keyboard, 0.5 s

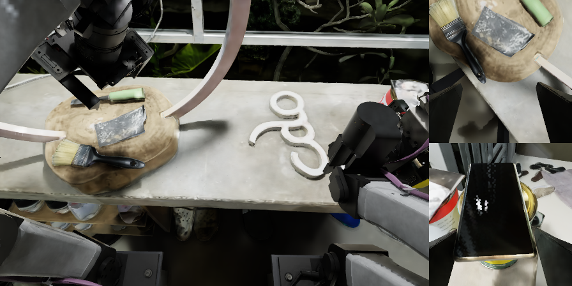R 399 434 228, 98 4 21, 21 -3 -98, 86. L -185 326 298, -48 81 34, 58 0 81, 87. Camera 586, -1 87 49, 100 1 0

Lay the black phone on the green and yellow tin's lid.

R> r21 s5 i6
